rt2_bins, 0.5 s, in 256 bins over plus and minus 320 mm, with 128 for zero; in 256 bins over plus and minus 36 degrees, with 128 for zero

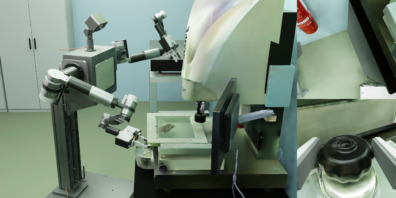R 405 -142 -28, 99 -9 -14, -10 -99 -9, 46. L 416 408 332, 57 -1 -82, 0 -100 1, 82. Camera 995 -1738 857, -32 88 -34, 94 34 0

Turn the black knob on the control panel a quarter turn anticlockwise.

0 128 128 128 113 126 202 155 128 128 128 128 128 128 0
